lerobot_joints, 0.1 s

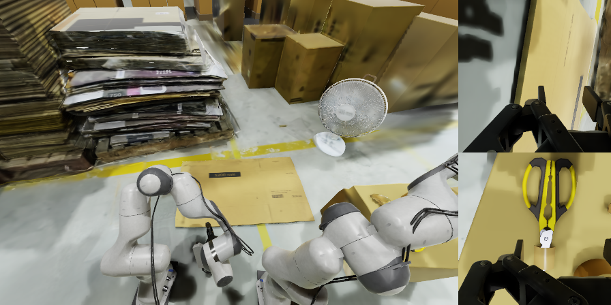R joints -36 4 -36 -81 2 85 -13, 194 -832 502, 0 0 -100, 86 50 0, 87. L joints 8 47 -83 -158 88 75 -81, 232 73 92, 78 36 -52, 47 22 86, 46. Camera -121 -48 1152, 67 4 -75, 9 -100 3
{"right_j1.pos": -36.4, "right_j2.pos": 4.2, "right_j3.pos": -35.6, "right_j4.pos": -80.8, "right_j5.pos": 1.7, "right_j6.pos": 84.7, "right_j7.pos": -13.1, "right_grip.pos": 99, "left_j1.pos": 8.3, "left_j2.pos": 47.0, "left_j3.pos": -83.0, "left_j4.pos": -158.1, "left_j5.pos": 88.2, "left_j6.pos": 74.9, "left_j7.pos": -81.2, "left_grip.pos": 53}

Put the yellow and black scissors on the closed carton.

{"done": true}
